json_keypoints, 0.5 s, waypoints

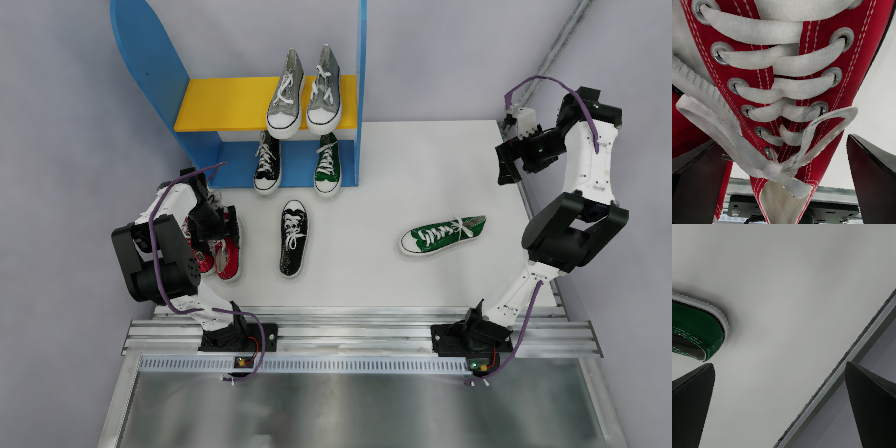R 398 -433 187, 39 23 -89, 50 -86 -1, 85. L 245 378 51, 1 0 -100, 26 -96 1, 78. Camera -110 24 859, 47 3 -88, 0 -100 -3
{"right": {"points": [351.0, -460.7, 293.9, 371.2, -387.2, 187.3, 424.2, -478.0, 186.6]}, "left": {"points": [244.0, 378.0, 170.6, 258.5, 330.4, 50.9, 232.5, 424.9, 50.3]}}

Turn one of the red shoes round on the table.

{"right": {"points": [351.6, -461.2, 293.8, 371.3, -386.9, 187.5, 424.7, -478.5, 186.2]}, "left": {"points": [245.4, 375.4, 142.6, 259.8, 328.6, 22.7, 235.2, 422.7, 22.5]}}
